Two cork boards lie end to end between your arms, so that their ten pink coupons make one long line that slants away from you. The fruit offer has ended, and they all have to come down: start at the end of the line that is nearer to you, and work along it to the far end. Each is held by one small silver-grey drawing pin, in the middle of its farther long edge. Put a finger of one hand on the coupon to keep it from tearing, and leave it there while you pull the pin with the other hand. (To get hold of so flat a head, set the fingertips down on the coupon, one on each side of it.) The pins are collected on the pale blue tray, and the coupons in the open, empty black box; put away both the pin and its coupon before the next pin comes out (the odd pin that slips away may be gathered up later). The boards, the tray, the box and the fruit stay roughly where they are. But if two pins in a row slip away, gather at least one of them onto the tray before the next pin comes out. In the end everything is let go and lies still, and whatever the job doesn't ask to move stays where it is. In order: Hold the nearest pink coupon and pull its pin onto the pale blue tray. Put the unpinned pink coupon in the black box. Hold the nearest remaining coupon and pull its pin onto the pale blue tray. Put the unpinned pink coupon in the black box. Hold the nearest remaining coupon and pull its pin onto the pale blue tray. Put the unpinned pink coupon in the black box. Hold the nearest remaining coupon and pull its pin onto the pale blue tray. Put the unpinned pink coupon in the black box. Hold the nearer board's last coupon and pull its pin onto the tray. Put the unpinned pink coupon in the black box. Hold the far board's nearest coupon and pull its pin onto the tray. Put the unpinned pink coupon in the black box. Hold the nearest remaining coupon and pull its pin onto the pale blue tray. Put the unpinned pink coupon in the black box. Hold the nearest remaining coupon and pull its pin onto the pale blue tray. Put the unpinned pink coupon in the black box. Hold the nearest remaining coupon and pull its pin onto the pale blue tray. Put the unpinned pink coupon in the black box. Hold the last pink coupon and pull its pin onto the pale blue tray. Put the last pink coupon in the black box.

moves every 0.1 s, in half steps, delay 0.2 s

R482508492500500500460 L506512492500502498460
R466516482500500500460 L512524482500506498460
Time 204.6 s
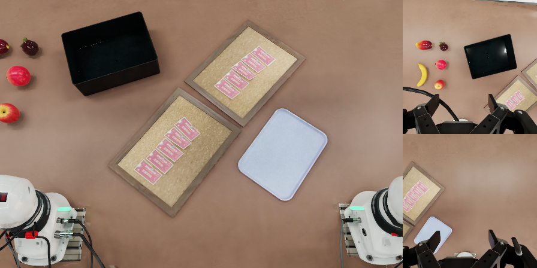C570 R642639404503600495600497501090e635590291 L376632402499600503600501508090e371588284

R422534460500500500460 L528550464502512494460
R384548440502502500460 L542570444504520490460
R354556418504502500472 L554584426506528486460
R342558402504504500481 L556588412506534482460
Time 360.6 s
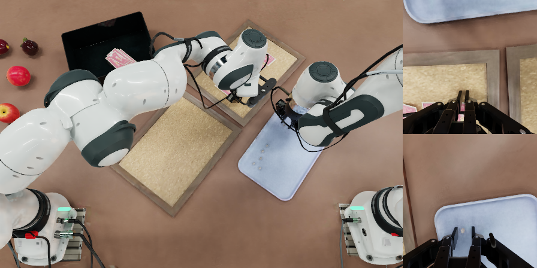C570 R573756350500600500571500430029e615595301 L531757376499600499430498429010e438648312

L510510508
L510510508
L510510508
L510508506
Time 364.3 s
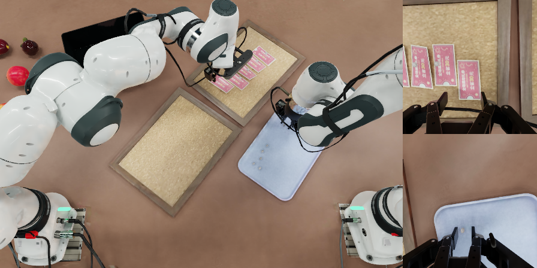C570 R573756350500600500571500429029e615595301 L513752401501600501430501428065e431643321

L480484482
L482482482
L482484482
L482484482
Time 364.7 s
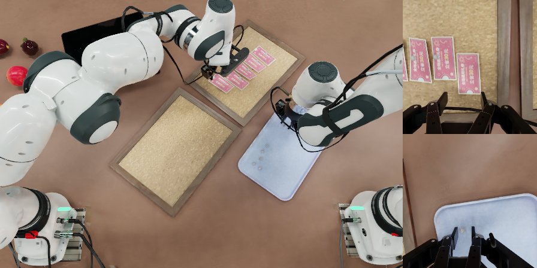C570 R573756350500600500571500429029e615595301 L511752402500600501430501428065e430643322

L482484482
L482486482
L482494482
L486504482
L492510486
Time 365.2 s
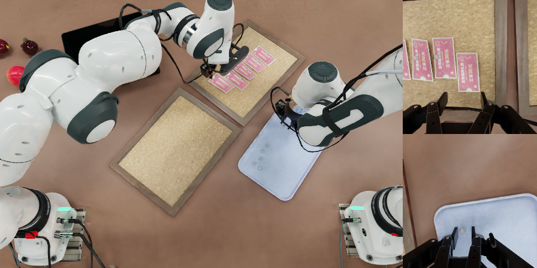C570 R573756350500600500571500429029e615596301 L509749402501600500430501429065e429640321

L498510492
L504508498
L506504504
L506502506
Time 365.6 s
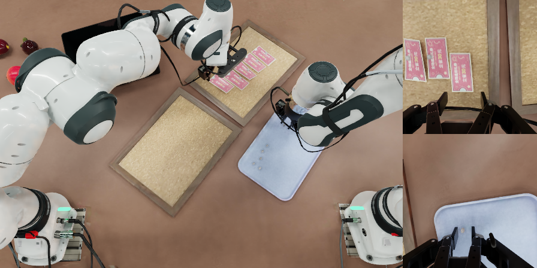C570 R573756350500600500571500429029e615596301 L508750399499600499430498429065e429638320

L506500506
L506502506
L506502506
L506502506
L506502506
L506502506
L506502504
L504502504
L504502504
L502504502
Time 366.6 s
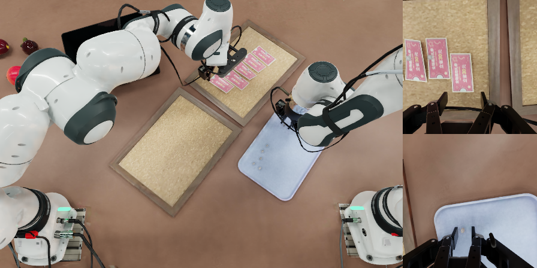C570 R573756350500600500571500429029e615596301 L508750400500600499430499429065e429639320

hold
hold
hold
hold
